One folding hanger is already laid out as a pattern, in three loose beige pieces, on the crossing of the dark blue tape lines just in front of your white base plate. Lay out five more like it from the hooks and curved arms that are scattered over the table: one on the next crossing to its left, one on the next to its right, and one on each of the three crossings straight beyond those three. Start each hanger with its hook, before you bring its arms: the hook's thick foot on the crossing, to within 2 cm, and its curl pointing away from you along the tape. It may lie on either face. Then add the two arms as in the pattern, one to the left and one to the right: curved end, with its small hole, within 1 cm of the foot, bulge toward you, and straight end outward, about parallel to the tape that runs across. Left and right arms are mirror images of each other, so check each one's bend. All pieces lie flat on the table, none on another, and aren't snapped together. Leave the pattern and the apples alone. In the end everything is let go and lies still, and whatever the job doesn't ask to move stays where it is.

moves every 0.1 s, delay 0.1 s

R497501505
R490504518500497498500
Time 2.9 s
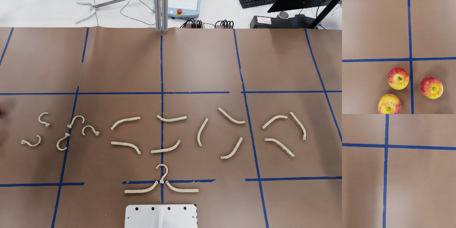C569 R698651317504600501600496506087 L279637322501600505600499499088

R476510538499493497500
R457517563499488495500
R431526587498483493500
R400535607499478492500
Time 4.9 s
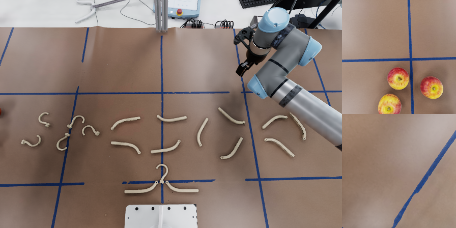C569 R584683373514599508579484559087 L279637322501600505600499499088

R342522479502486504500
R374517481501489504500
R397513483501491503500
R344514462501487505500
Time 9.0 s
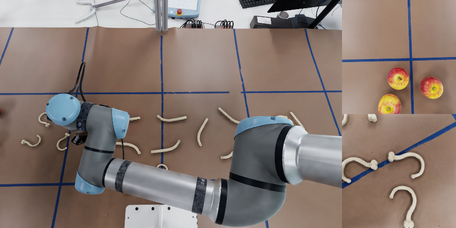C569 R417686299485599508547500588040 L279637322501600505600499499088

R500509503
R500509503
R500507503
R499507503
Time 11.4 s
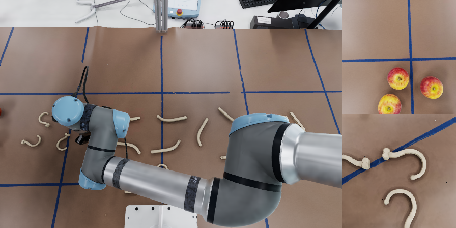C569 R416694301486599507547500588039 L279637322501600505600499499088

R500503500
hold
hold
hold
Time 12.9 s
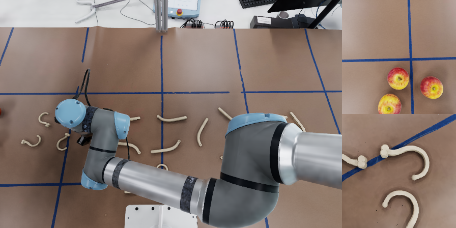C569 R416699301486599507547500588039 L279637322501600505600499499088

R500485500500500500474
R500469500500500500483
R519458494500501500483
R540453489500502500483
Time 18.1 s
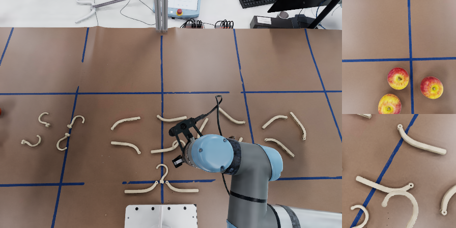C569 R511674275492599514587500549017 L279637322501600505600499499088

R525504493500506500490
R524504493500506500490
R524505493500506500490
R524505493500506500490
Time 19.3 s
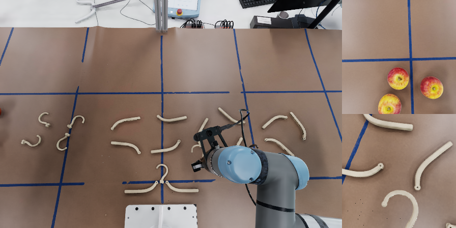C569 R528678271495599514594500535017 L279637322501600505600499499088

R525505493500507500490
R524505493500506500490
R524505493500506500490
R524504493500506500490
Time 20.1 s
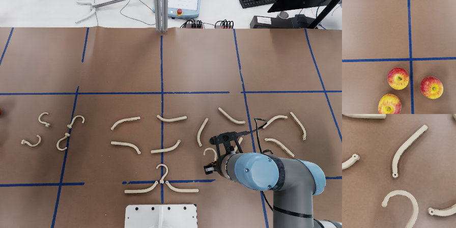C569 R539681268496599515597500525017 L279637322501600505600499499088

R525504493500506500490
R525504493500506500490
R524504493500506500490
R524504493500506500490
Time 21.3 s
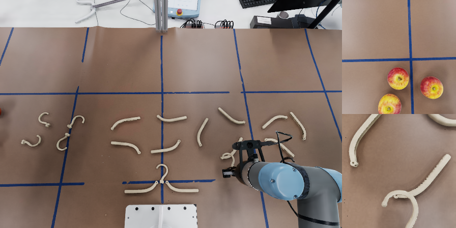C569 R556686263499599515600500509017 L279637322501600505600499499088

R524504493500506500490
R524504493500506500490
R524504493500506500490
R524504493500506500490
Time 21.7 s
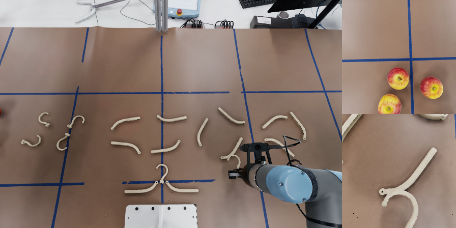C569 R562687262499599515600500504017 L279637322501600505600499499088

R524504493500506500490
R524504493500506500490
R524504493500506500490
R524504493500506500490
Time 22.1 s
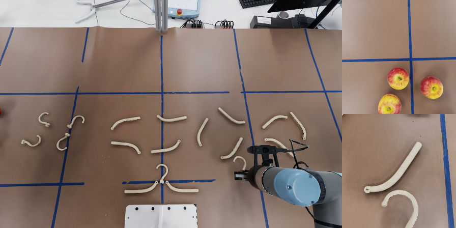C569 R567688260500599515600500499017 L279637322501600505600499499088

R524504494500506500490
R523504494500506500490
R519503495500505500490
R518503495500505500490
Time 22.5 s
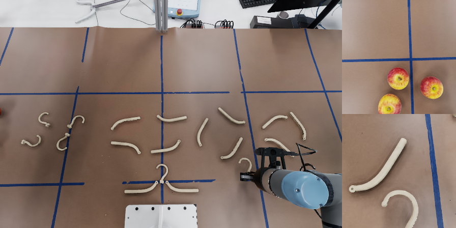C569 R572690259501599515600500494017 L279637322501600505600499499088

R517503496500505500490
R517503496500505500490
R516503496500505500490
R514503497500505500490
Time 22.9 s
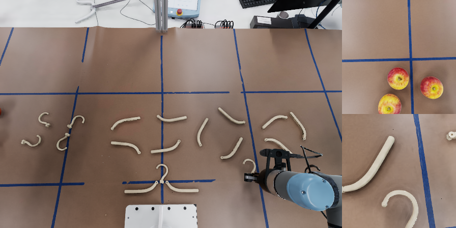C569 R576690258501599515600501491017 L279637322501600505600499499088

R513503497500505499490
R512502497500505499490
R512502497500505499490
R511502497500505500490
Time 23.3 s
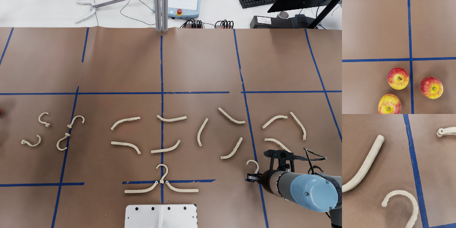C569 R579691257501599515599501486017 L279637322501600505600499499088

R510501498500504500490
R509501498500505500490
R509501498500505500490
R508501498500505499490
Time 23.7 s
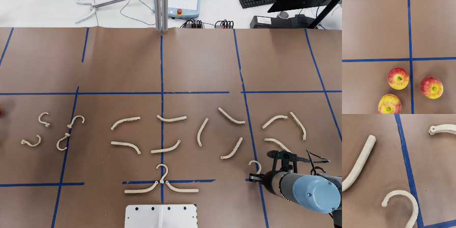C569 R581692256502599515598501482017 L279637322501600505600499499088

R508501498500505499490
R507501499500505499490
R507501499500503499490
R506500499
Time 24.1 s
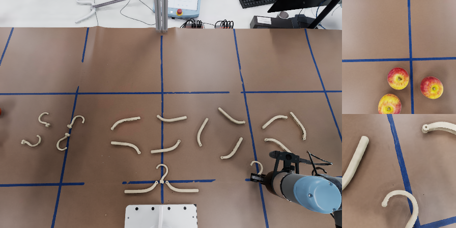C569 R582692256503599515598500478017 L279637322501600505600499499088

R506500499
R506500499
R506500499
R506500499
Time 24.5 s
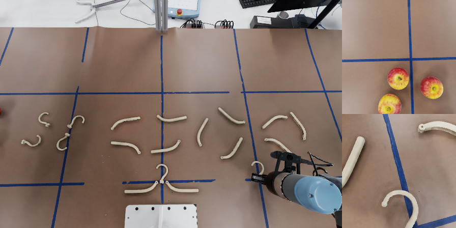C569 R583692256503599515597500477017 L279637322501600505600499499088

R506501499
R506501498
R506501498
R506500498
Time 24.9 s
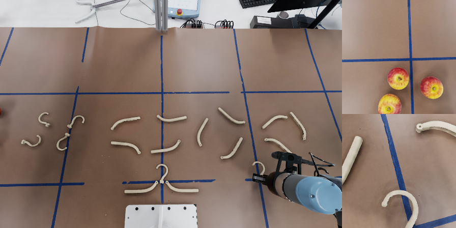C569 R584693256503599515597500477017 L279637322501600505600499499088

R506500499
R505500499
R504500500
R503500500
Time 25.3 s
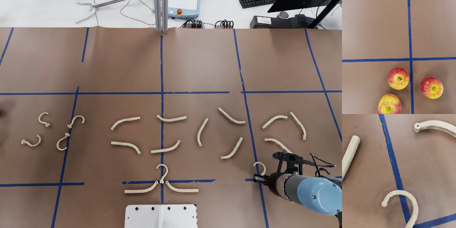C569 R585693255503599515597500477017 L279637322501600505600499499088

R502499500
R502499500
R502499500
hold
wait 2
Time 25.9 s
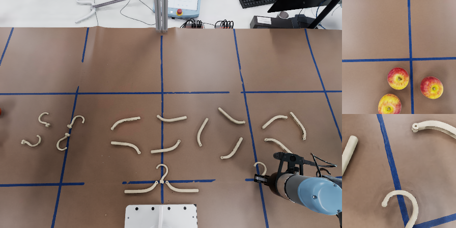C569 R586693255504599515597500477017 L279637322501600505600499499088

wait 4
R502503501
R505505502
R505509502
R506513502
R504514501
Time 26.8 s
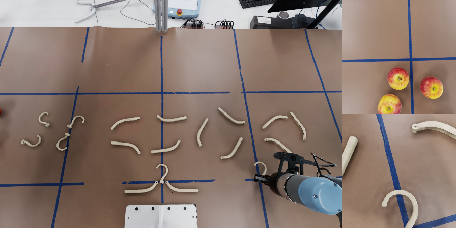C569 R586693255504599515597500477017 L279637322501600505600499499088

R503514501
R501511500
R500508500
R500505500
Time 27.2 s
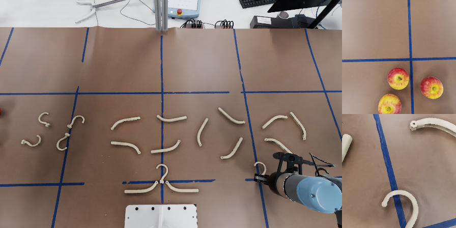C569 R587696256504599515597500477017 L279637322501600505600499499088

R500503500
R500503500500499500514
R500503500500499500514
R499487500500499500514
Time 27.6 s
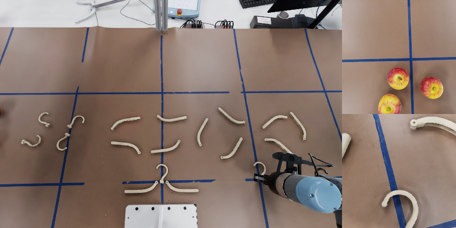C569 R587697256504599515597500477017 L279637322501600505600499499088

R499472500500500500514
R509458500500500500509
R521450500
R530446500
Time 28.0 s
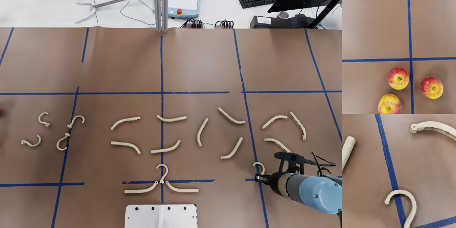C569 R588692256504599515597500478031 L279637322501600505600499499088

R537445500
R529457500
R520470500
R511482500
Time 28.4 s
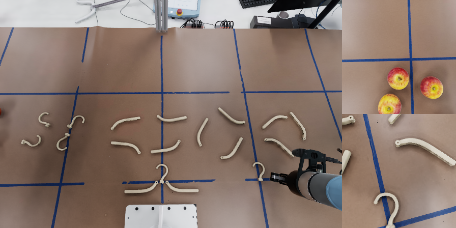C569 R595681256504599515597500478031 L279637322501600505600499499088

R506490500
R503495500
R502497500
R501498500
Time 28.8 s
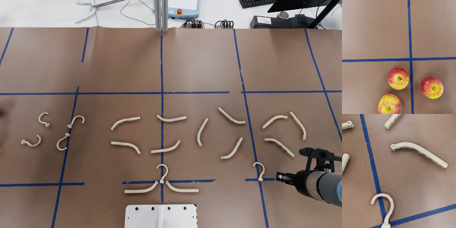C569 R597678256504599515597500478031 L279637322501600505600499499088

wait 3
L501501500
L504503501500499500500
L509507503499497501500
L515513504499495501500
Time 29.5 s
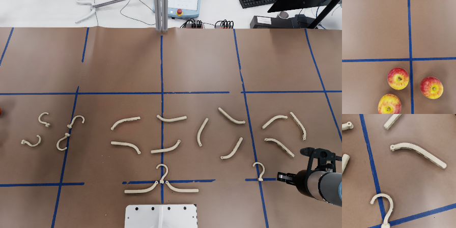C569 R597677256504599515597500477031 L279637322501600505600499500088

L521518506499492502500
L528523507499490502500
L535528508498488503500
L541533508498487503500
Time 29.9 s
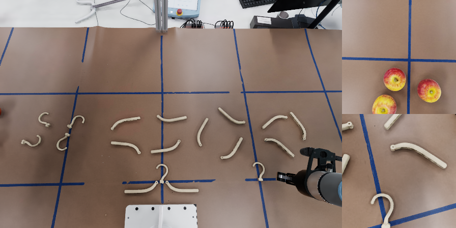C569 R597677256504599515597500477031 L284641324499600504600501506088

L547537507498485503500
L553541507499484503500
L559544506500482503500
L563547503500481503500
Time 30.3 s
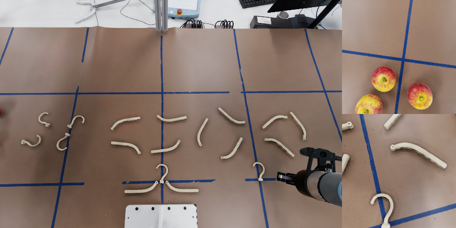C569 R597677256504599515597500477031 L294650325496600502598503518088

L568549501500480502500
L571550497501480501500
L574551494501479501500
L576551490501479500500
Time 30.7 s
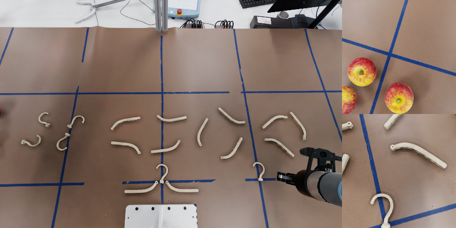C569 R597677256504599515597500477031 L307660326494600501595505532088

L577551486501479500500
L577550482501479499500
L576548479501479498500
L574546476501480497500
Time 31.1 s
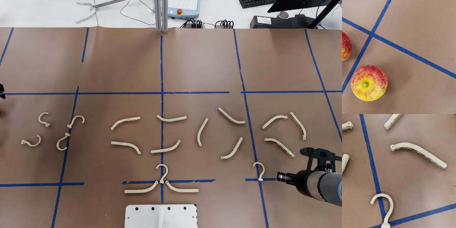C569 R597677256504599515597500477031 L327673323494600500587505550088

L571543474501480497500
L567539473501481497500
L563536472501483496500
L557531473500484496500
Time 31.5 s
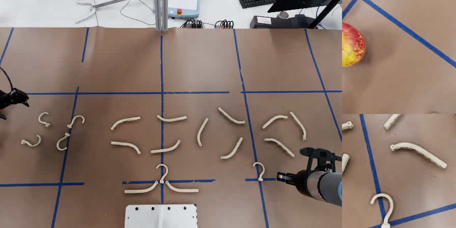C569 R597677256504599515597500477031 L344684318496600500577503563088

L550527474500486496500
L542523477500488497500
L534518481500491498500
L525513486500493498500
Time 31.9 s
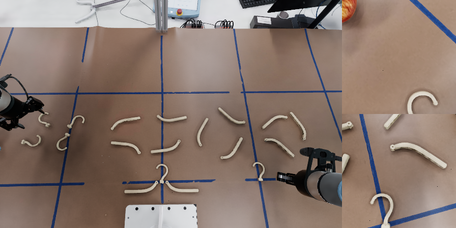C569 R597677256504599515597500477031 L356691312499600500569501572088

L517508491500496499500
L510504495
L506501498
L504500499
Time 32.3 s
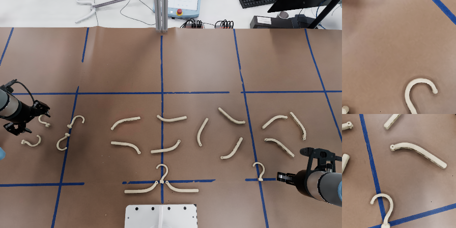C569 R597677256504599515597500477031 L361694309500600500566500575088

L503500500
hold
hold
hold
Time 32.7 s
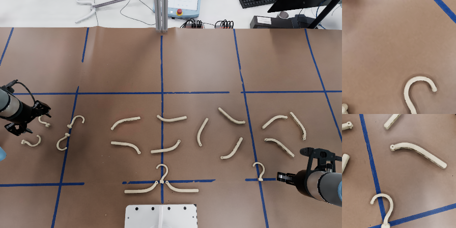C569 R597677256504599515597500477031 L362694309500600500565500576088

hold
hold
hold
L501500500500500500460
L502501501500500500460
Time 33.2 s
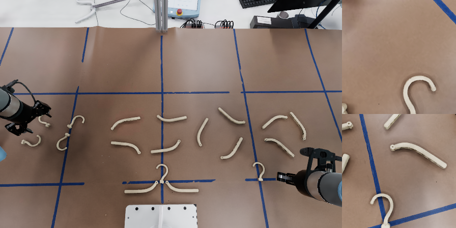C569 R597677256504599515597500477031 L362694309500600500566500576088

L502501501500500500460
L503502501
L503502501500500500460
L503502500500500500476
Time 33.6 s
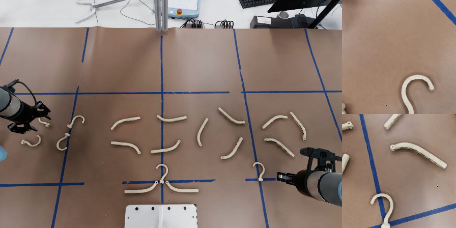C569 R597677256504599515597500477031 L363694309500600500566500575056

L503502500500500500491
L503502500499500500492
L502502500
L502503500
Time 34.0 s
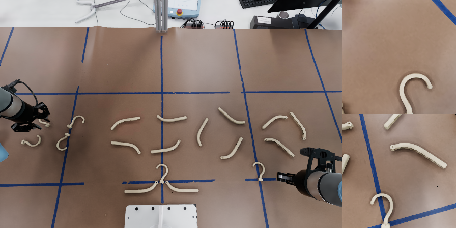C569 R597677256504599515597500477031 L364694310500600500566500575040

L502503500
L502503500
L502503500
L503502500
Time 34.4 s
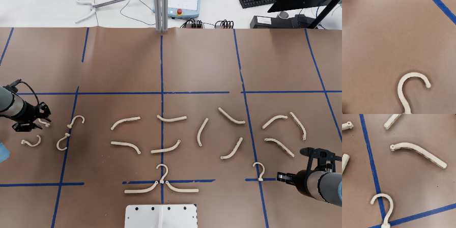C569 R597677256504599515597500477031 L364694310500600500566500575040

L503502500
L503502500
L502503500
L502503501
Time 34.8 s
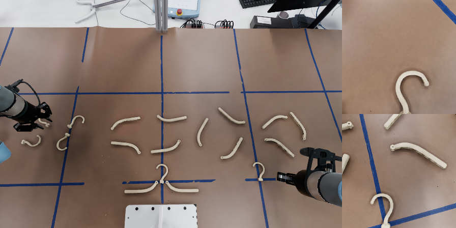C569 R597677256504599515597500477031 L365695310500600500566500575040

L501503500
L501502500
hold
hold
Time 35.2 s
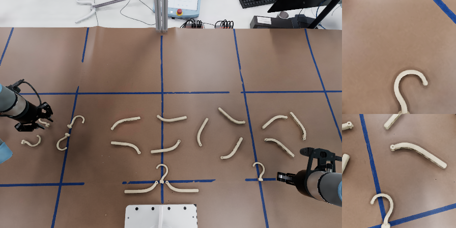C569 R597677256504599515597500477031 L366695310500600500566500575040

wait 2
L499505500
L498509500
L499512500
L499513500
L500510500
L500506500
